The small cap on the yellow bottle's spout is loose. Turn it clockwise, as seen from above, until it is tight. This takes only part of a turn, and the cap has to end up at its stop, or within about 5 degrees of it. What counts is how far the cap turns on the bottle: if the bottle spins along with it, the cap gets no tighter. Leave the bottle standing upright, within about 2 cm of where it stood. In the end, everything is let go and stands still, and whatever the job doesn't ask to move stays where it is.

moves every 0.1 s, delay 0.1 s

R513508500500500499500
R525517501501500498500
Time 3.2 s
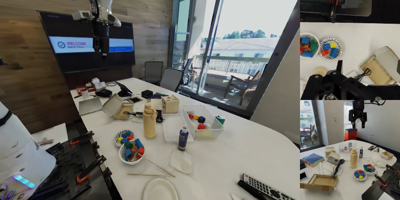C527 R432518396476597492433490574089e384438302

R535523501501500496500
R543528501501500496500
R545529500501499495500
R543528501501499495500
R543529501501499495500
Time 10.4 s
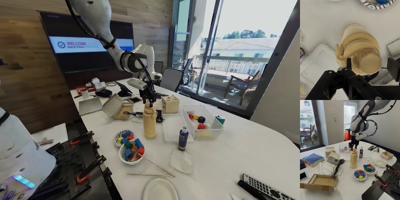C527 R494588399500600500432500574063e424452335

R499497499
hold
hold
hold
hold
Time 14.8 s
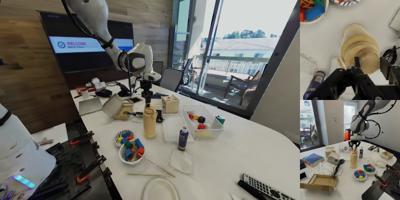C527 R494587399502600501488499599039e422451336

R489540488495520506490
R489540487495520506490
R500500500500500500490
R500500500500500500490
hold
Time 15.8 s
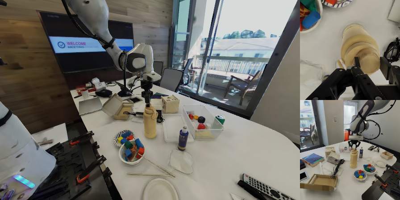C527 R495587399502600501502499600043e421451337

R499496500500500501540
R498483501501500501534
R497471502501500501525
R496452502501499501517
R495437502500499501508
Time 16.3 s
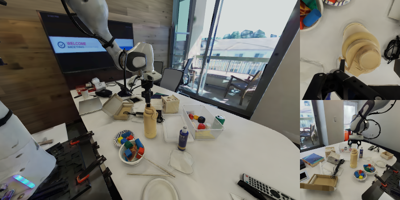C527 R496585398503600501503499600085e420450336

R495436501
R495441499
R495461497
R496478497
R496490497
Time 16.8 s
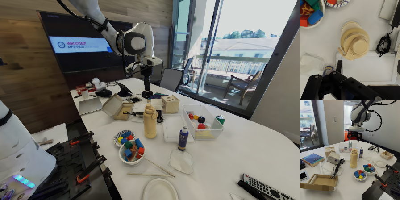C527 R495566399503600503502497600089e414445329

R497495498
R497496498
R497496498
R498495499
R499495500
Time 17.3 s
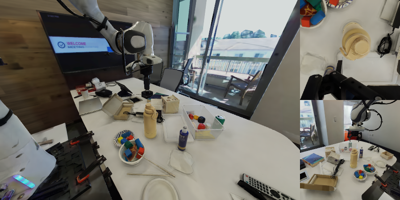C527 R495566399502600501501499600089e414445328

R499495501
R499497501
R499498501
hold
hold
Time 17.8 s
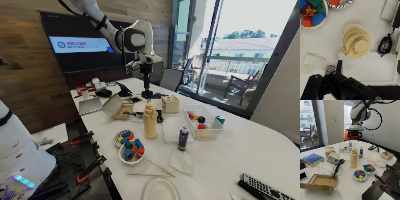C527 R495564399502600501502499600089e413444328

hold
hold
hold
hold
hold
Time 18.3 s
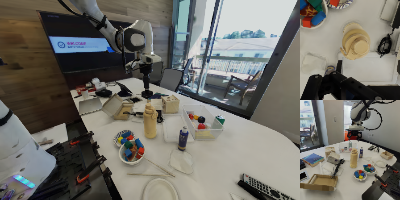C527 R494564399502600501502499600089e413444328

hold
hold
hold
hold
hold
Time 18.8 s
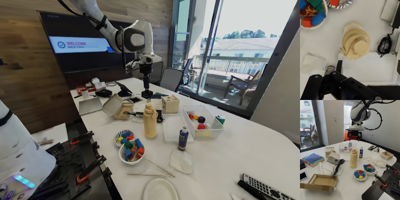C527 R494564399502600501502499600089e413444328

hold
hold
hold
hold
hold
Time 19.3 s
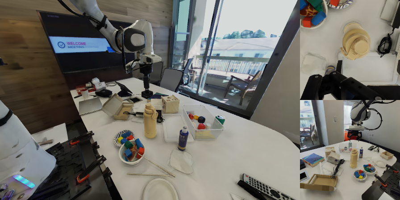C527 R495564399502600501502499600089e413444328

done
